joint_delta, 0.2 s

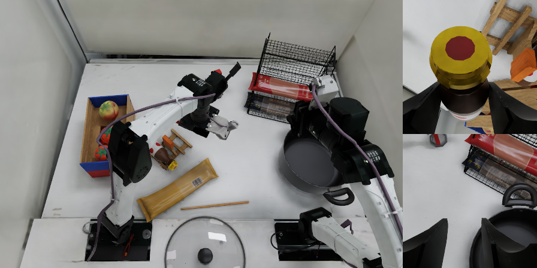R joints 16 49 65 -39 0 0, 269 -226 305, 87 25 -42, 27 -96 0, 36. L joints -41 117 111 -77 -9 76, 353 80 145, 19 2 -98, -89 44 -16, 50. Camera -155 46 951, 49 -1 -87, 0 -100 1

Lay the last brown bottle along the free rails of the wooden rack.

R500500500500500500501 L494550511386451584458
